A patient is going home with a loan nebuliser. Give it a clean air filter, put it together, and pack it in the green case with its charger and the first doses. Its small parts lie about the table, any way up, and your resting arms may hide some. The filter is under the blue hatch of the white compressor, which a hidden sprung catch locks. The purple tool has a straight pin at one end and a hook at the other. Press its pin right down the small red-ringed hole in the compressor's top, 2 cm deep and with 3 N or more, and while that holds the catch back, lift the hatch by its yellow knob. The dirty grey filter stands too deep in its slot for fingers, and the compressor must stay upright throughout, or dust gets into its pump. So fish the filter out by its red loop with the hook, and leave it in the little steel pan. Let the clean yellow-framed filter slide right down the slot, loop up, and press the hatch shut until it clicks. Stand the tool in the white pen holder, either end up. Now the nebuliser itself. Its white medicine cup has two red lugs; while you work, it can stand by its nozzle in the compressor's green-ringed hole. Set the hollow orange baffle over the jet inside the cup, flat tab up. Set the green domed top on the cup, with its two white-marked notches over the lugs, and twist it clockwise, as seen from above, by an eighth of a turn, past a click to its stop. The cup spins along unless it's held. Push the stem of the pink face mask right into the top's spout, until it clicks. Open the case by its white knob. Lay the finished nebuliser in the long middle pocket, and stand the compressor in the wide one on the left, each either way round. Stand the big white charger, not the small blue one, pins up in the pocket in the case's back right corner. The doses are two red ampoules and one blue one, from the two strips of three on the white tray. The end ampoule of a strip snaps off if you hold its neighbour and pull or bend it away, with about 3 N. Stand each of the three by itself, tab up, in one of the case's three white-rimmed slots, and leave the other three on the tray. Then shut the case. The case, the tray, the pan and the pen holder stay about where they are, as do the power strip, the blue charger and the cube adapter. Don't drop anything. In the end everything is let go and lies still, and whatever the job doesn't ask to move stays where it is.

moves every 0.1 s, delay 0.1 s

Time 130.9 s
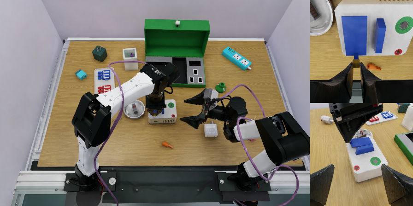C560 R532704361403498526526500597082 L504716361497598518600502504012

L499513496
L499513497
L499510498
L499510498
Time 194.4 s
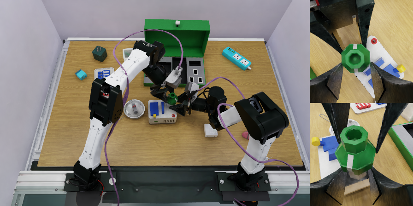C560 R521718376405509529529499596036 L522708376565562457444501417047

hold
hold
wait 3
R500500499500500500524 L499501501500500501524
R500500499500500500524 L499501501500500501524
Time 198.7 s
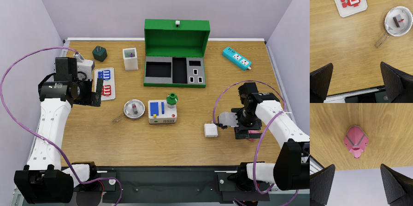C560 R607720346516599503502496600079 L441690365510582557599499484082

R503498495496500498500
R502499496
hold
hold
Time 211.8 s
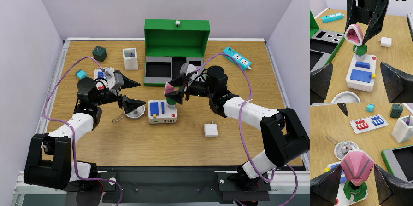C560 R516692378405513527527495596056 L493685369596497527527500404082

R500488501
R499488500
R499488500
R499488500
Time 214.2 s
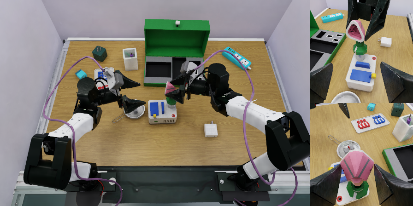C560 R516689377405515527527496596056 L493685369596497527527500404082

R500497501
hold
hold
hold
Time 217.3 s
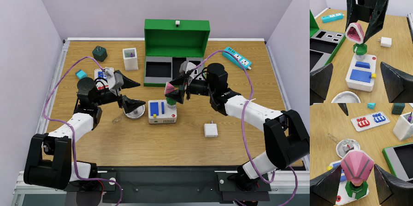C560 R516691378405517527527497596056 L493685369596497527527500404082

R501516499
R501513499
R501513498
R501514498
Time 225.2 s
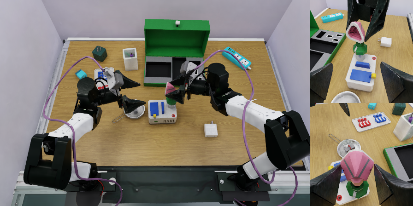C560 R517690377405516526526498597056 L493685369596497527527500404082

R501511498497500498490
R501514499497500498490
R500516498497500498490
R500514500
R500511500
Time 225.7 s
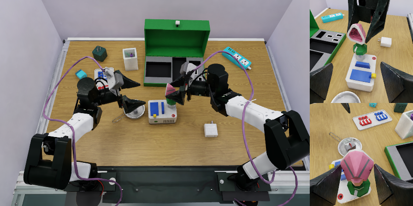C560 R517693376405518526526500597056 L493685369596497527527500404082

R500507502
R500506501
R500506501
R500507501
R500506501
R500504501
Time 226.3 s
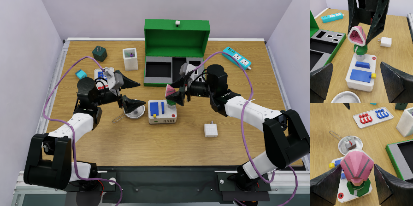C560 R517695376405519525526501597056 L493685369596497527527500404082

hold
hold
R500504501
R500509501
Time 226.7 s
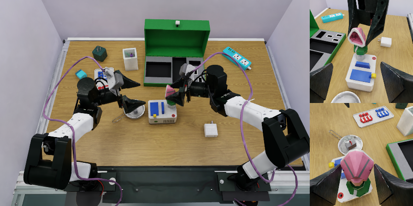C560 R517695376405518525526500597056 L493685369596497527527500404082

R499512501
R500516501
R500512500
R501512499
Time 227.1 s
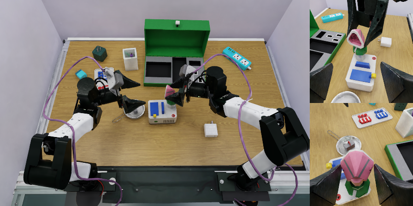C560 R516695377405516526526498597056 L493685369596497527527500404082

R501512499497500499490
R502512499496500498490
R502512499496500498490
R501513498496500498490
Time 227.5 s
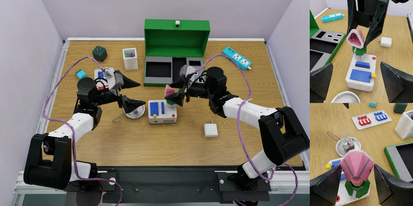C560 R516695377404515526525497597056 L493685369596497527527500404082

R501513498496500498490
R501513498496500498490
R502512497496500498490
R502512497496501497490
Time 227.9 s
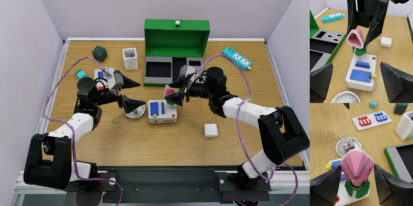C560 R516695377404514525525496597056 L493685369596497527527500404082

R502512497495501497490
R502512497495501497490
R503512498495501497490
R503507498495501497490
R503502498495501497490
R502496498495501497490
R502491498496501498490
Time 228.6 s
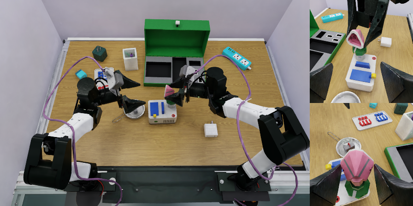C560 R516696376404516525525498597056 L493685369596497527527500404082

R501486499497501498490
R501482499
R500482498
R500482499
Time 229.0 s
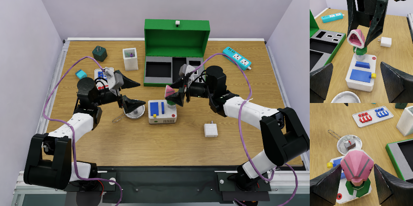C560 R517696377405519526527501596056 L493685369596497527527500404082

R500482499
R500482499
R499482499
R499482499
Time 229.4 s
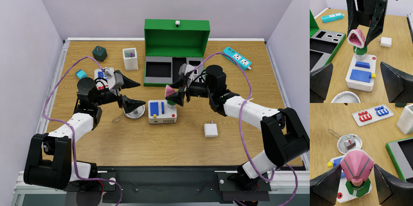C560 R517696377405520526527502596056 L493685369596497527527500404082

R499482499502499502490
R499483500503499502490
R498483501504499503490
R497483502505499503490
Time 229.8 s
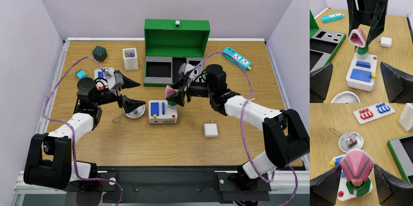C560 R518696376406522525527504596056 L493685369596497527527500404082

R497483503506499504490
R497484503506499504490
R497484503506499504490
R497486503505499503490
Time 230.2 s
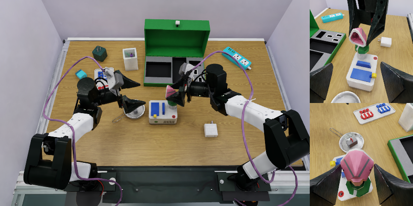C560 R518695376406522526527503596056 L493685369596497527527500404082

R497489503505499503490
R498492502504499502490
R498496500
hold
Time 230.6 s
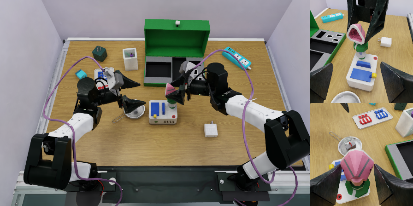C560 R517692376405518526526500596056 L493685369596497527527500404082

hold
hold
R501502500
R501502500
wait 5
R501492500 L506498502494498500495
R501483499 L513495505489495500495
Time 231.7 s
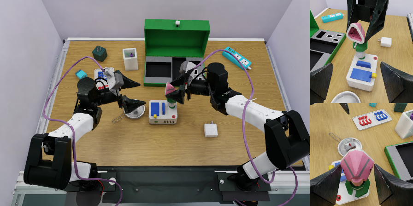C560 R517691377405518526526500597056 L493685369596498527527499404081

R502476502496501501490 L528493511477490500489
R504474505493502501490 L538487519468484500492
R512490515479507503490 L544496525462478502495
R520508524465512505490 L543513529458474504500
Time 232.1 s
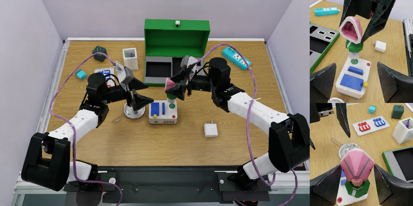C560 R517682378405515526527501596056 L506682370595505531532479407071

R527522532454517508490 L537533530460474506500
R528531535447518510490 L531541530465475507500
R526533535444519513490 L523530527476480505500
R526528534444519515490 L521515526487484503500
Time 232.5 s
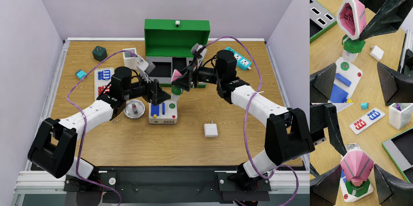C560 R526686388409519536541541582056 L518695375586527543551452428071

R525523534446520517490 L518501524495489500500
R525521535447520519490 L518495522499493499500
R523520531451519519490 L513491516501495498500
R520518529456517518490 L508488512502497498500
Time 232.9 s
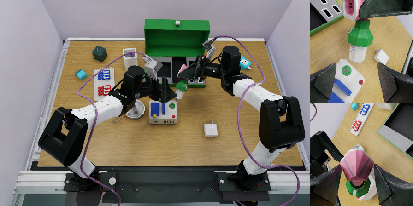C560 R534692398414524545544578544056 L522699380582533547557449436071

R515514522466513515490 L505486508503498497500
R510509518474510512490 L505485507504498497500
R506506511483506508490 L505485507504499497500
R503505508489504505490 L505485507504499497500
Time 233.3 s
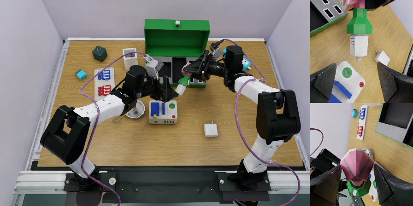C560 R537694403416526548537591516056 L523700380581533548558449437071

R503506506493502503490 L505485506504499497500
R503507505495502502490 L504488505503499498500
R503508505496501502490 L503493503
R503508505497501501490 L501497502
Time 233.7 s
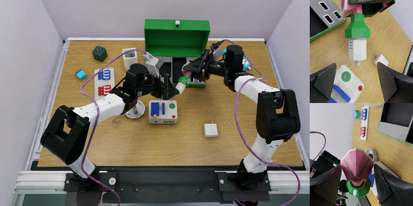C560 R538694404416526548535593512056 L524696382582530549558449436071

R503508504497501501490
R502505502
hold
hold
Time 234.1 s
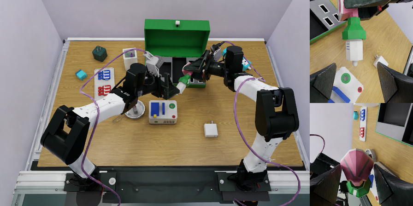C560 R538696404416527548535593509056 L524696382582530549557449436071

hold
hold
hold
L508506504502499498500
L516511508504498496500
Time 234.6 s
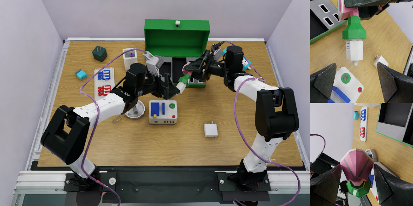C560 R538696404416526548535593510056 L524696382582529550557449436071

L522515512504498495500
L523515512504498495500
L519509512503498496500
L517500513503498497500
